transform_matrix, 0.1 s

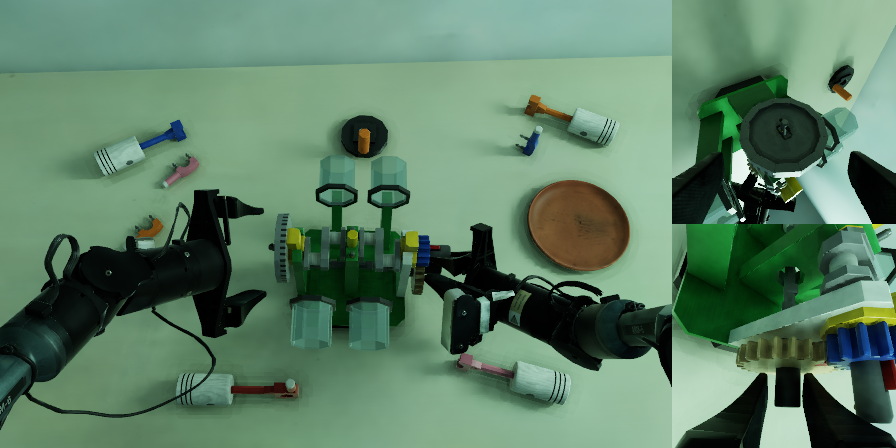R 337 -118 62, 58 64 -51, 67 -2 74, 27. L 321 118 161, 46 -54 -70, 84 1 55, 96. Camera 18 12 855, 44 0 -90, -2 -100 -1
right matrix: -0.469 0.670 0.575 0.337 0.766 -0.016 0.643 -0.118 0.440 0.742 -0.506 0.062; gripper: 0.027
left matrix: 0.290 0.837 0.463 0.321 0.842 0.007 -0.540 0.118 -0.456 0.547 -0.703 0.161; gripper: 0.096

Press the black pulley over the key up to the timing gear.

right matrix: -0.464 0.666 0.584 0.339 0.770 -0.022 0.637 -0.122 0.437 0.745 -0.503 0.062; gripper: 0.033
left matrix: 0.292 0.837 0.463 0.321 0.842 0.005 -0.539 0.118 -0.454 0.548 -0.703 0.161
